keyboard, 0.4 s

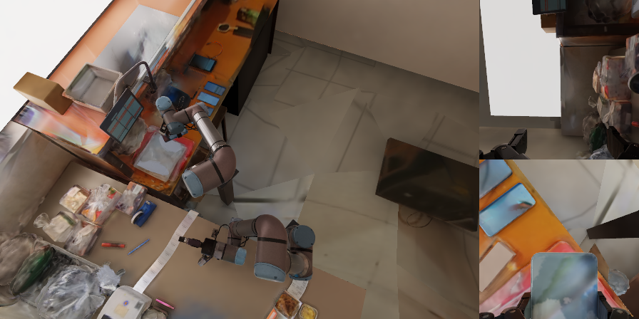R -380 1389 717, 0 100 -1, 46 -1 -89, 71. L -284 1260 77, -96 -9 26, -9 100 2, 88. Camera 1608, 0 93 36, 100 0 0

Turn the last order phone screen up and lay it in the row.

R> d46 f13 w102 e11 x19
